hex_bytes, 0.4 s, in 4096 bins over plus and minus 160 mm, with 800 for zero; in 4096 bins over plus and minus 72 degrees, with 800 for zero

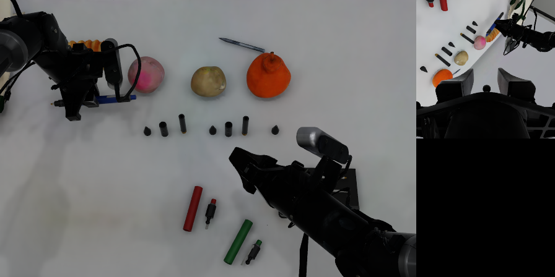R 42 643 276, -58 42 70, -62 -79 -4, 39. L -239 785 469, 14 99 9, -1 -9 100, 14. Camera 841, -2 90 44, 100 3 0

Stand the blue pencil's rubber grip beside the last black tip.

80080080080080080098C66172E7D0830776641FFF
